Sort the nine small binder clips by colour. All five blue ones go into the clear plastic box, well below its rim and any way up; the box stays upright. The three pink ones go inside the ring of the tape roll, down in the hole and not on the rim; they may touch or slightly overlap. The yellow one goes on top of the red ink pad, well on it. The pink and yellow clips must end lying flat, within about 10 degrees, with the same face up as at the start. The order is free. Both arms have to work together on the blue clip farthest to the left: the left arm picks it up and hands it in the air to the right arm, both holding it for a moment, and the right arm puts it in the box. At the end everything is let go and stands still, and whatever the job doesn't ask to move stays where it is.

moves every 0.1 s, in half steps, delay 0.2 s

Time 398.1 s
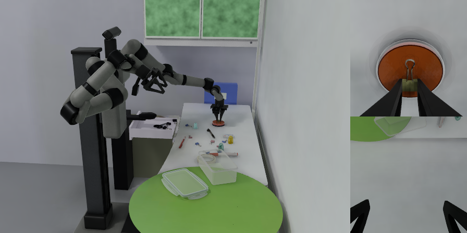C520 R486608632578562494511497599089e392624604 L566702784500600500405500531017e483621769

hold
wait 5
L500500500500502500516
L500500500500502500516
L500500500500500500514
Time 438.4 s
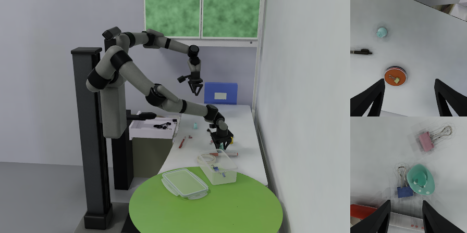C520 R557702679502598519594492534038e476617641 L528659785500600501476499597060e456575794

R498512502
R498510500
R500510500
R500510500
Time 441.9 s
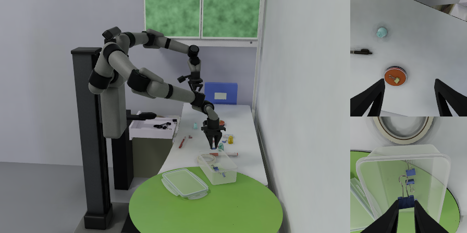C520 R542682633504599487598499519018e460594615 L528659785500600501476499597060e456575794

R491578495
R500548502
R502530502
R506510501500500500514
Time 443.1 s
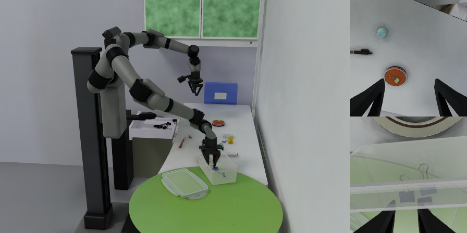C520 R539701627503598483599500516026e462604617 L528659785500600501476499597060e456575794

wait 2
R500482502
R500466502
R506428518504506502500
R511396527508512501500
R522400558512520497500
R530416579516528496500
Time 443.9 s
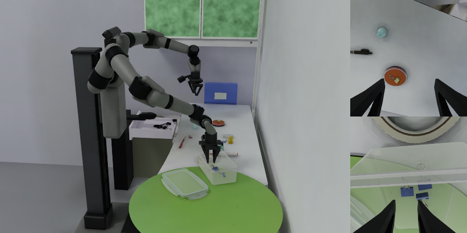C520 R539693631501599485599501516026e462601616 L528659785500600501476499597060e456575794

R530452599520532498500
R528478616524530498500
R528498620524530498513
R528512616522532496513
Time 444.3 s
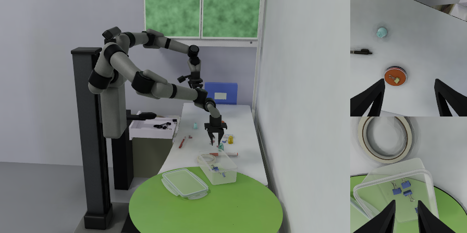C520 R546678645503600495600497496026e465597620 L528659785500600501476499597060e456575794

R528522614521532494508
R525526610521532494500
R525530608521532494500
R525530610521534492500
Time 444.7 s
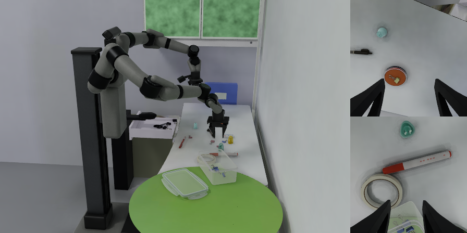C520 R553679668509599510596494474038e472605629 L528659785500600501476499597060e456575794

R523532612519534492500
R522536612519532492500
R522538612519530490500
R523540610517530490500
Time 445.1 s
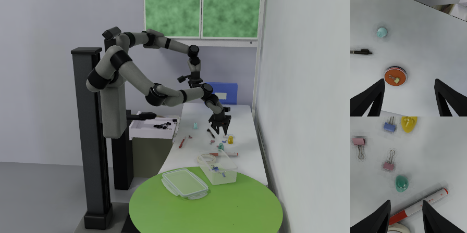C520 R560684689521596520587491451038e476617642 L528659785500600501476499597060e456575794

R517540593513528493500
R510536581511522493500
R505530552508514495500
R503528530506508499500
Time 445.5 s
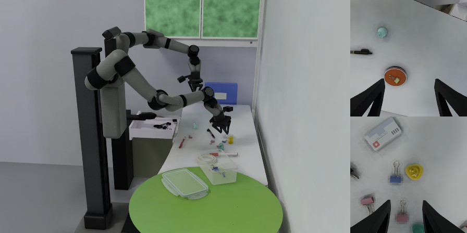C520 R565690706532592524576491436038e477628658 L528659785500600501476499597060e456575794

R503518510
R502512500
R498506498
hold
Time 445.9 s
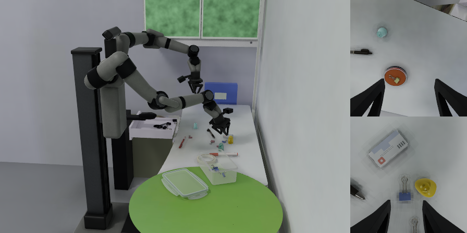C520 R566695713535590526571492430038e477631665 L528659785500600501476499597060e456575794

hold
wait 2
R500504496498500500494
R497510494500500500494
R495514492
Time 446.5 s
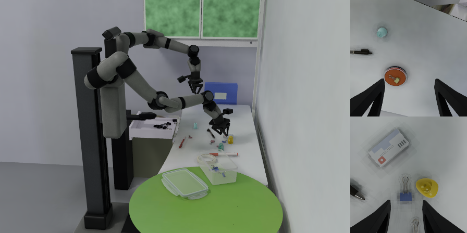C520 R566696713535590526571492430037e476631665 L528659785500600501476499597060e456575794

R497518492
R500516496
R502514500
R500518500
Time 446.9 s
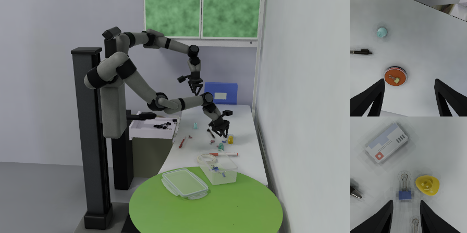C520 R565698712535590526571492430032e476632665 L528659785500600501476499597060e456575794

R500518500
R500516500
R500510500
R500506500
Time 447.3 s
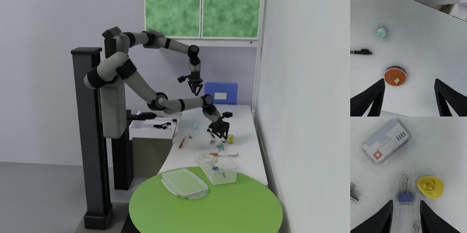C520 R565701712535590526571492430032e476632666 L528659785500600501476499597060e456575794

R502504500
R502506498
R500508498
R500510498
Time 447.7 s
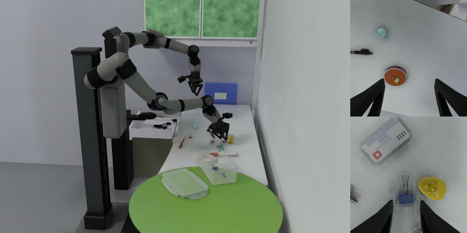C520 R565702713535590526571492430032e476632666 L528659785500600501476499597060e456575794

R500512498
R500512498
R500512500
R502512502
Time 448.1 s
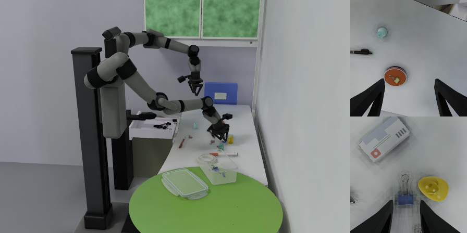C520 R565703712535590526571492430032e476632667 L528659785500600501476499597060e456575794

R504506504
R507500505
R507496505
R504496504
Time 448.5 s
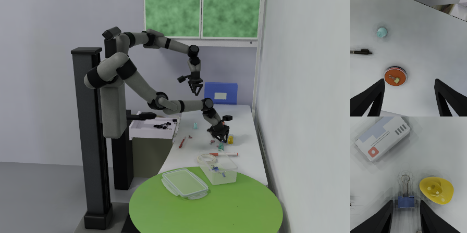C520 R565705713535590525571493430032e476632668 L528659785500600501476499597060e456575794

hold
hold
hold
R500500498498500500468
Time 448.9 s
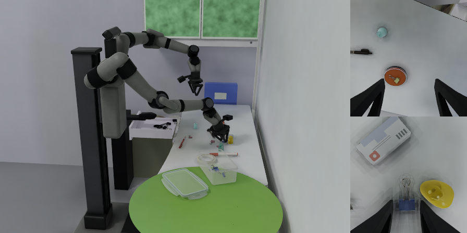C520 R566705713535590526571492430032e477631669 L528659785500600501476499597060e456575794

R502498498498500500468
R500498500500500500482
R500498500500500500484
R498502500500500500484
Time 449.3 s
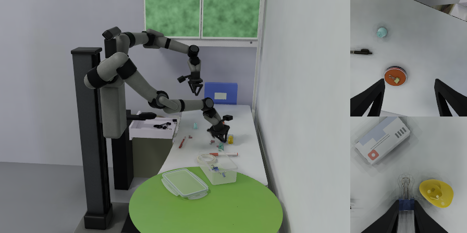C520 R566705713535590525571492430017e477631669 L528659785500600501476499597060e456575794

R500500500500500500484
R500482500
R500464500
R496426484498496502490
R495398470496492504490
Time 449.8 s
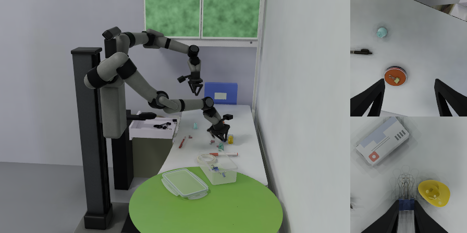C520 R566703713536590525571492430017e477630668 L528659785500600501476499597060e456575794

R496392438492486505490
R489402417489480507490
R483428391485478512490
R483444377483476512490
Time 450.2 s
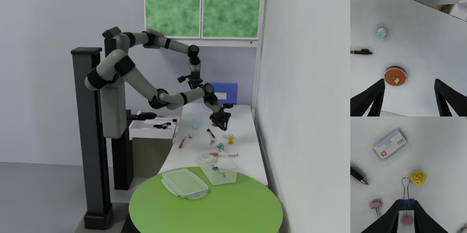C520 R564684708530592526577493437017e478625657 L528659785500600501476499597060e456575794

R481462373483474512490
R481470375483472510490
R479482377483472510490
R479488377483470510490
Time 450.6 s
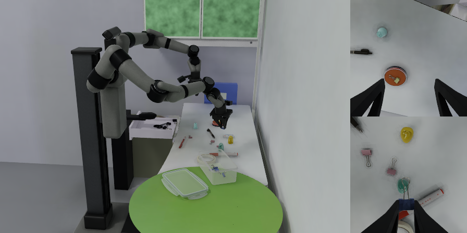C520 R560675686517596520588494453017e477611640 L528659785500600501476499597060e456575794

R477496378481470508490
R479500373479472506490
R477508376479472506490
R477512378481472506490
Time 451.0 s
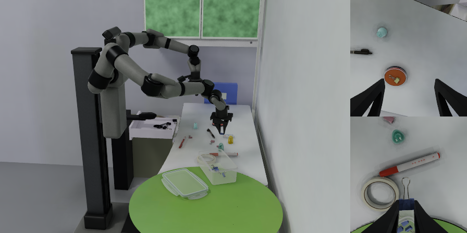C520 R555674663507599511596496473017e472601628 L528659785500600501476499597060e456575794

R475520376481472506490
R475528370479474506490
R473540376479476506490
R474550384480476504490
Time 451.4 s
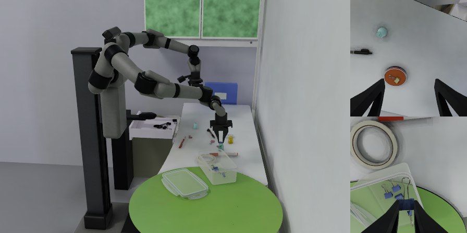C520 R551677641503600499600497495017e466597620 L528659785500600501476499597060e456575794

R476572404484478504490
R477588416486482503490
R483586447490488501490
R489576475496492500490
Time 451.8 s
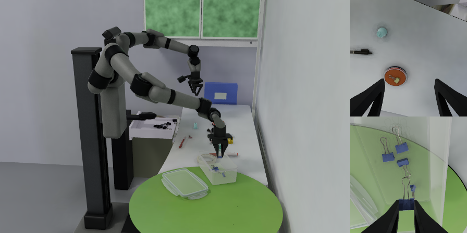C520 R547686619503599486599499512017e463599617 L528659785500600501476499597060e456575794

R500552498
R502534504
R500518504500500500514
R498512504500500500511
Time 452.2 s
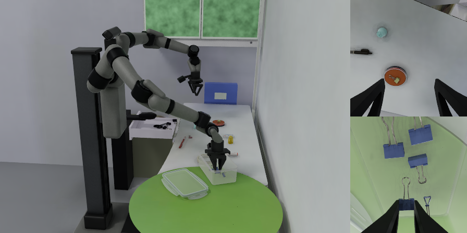C520 R545699613502599483599500516017e464605618 L528659785500600501476499597060e456575794

R496510502500500500510
R498506500
hold
R500504498
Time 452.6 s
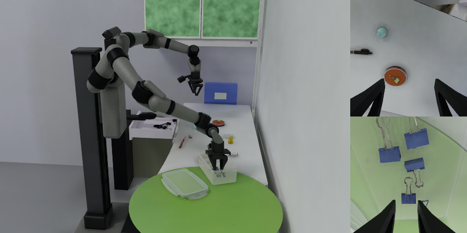C520 R546700614503599483599500516026e464606618 L528659785500600501476499597060e456575794

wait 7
R498484502
R498468504
R495432529502500500500
R493402547
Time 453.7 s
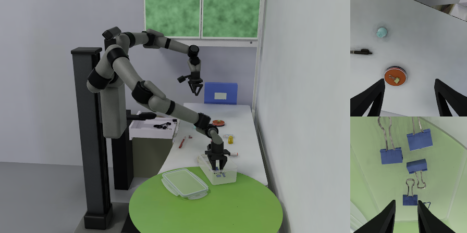C520 R545700614503598483599500517026e464605618 L528659785500600501476499597060e456575794

R488404584504500500500
R480424605506500501500
R472452621506498501500
R467470628506498503500
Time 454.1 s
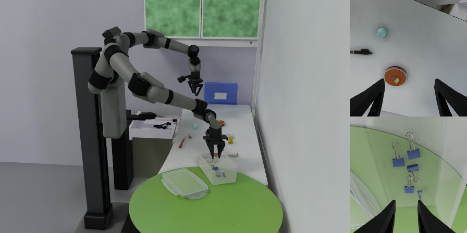C520 R543685626503599484599499516026e461597615 L528659785500600501476499597060e456575794

R467482632506500503513
R468488638506498503513
R470492642508496501508
R468496640508498503500
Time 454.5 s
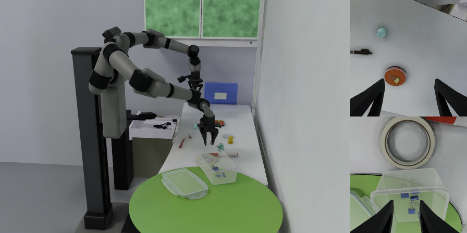C520 R537680650502599488599500516034e463594618 L528659785500600501476499597060e456575794

R466502640508498503500
R464506642506496503500
R462512645508496503500
R462516643508498503500
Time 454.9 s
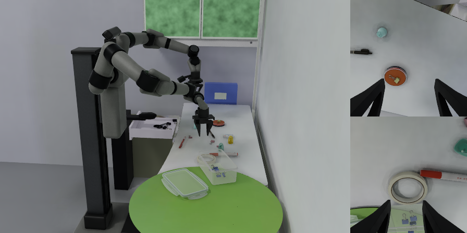C520 R532680676503600492599499516038e469597626 L528659785500600501476499597060e456575794

R462522641508498503500
R464524638506498503500
R467534630506498501500
R469540630506498501500
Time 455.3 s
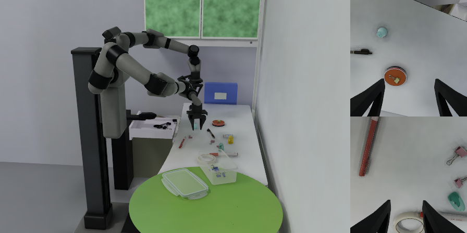C520 R525684703501600496598500517038e476604640 L528659785500600501476499597060e456575794

R472552601506498501500
R478556579
R488546541
R494534519
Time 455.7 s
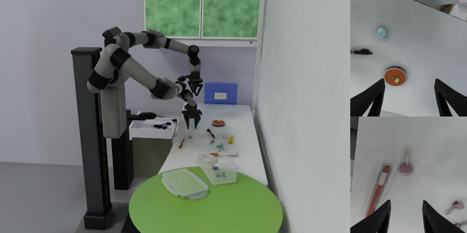C520 R521691724501600500598499519038e479613656 L528659785500600501476499597060e456575794

R497518506
R500510504
R496504504
hold
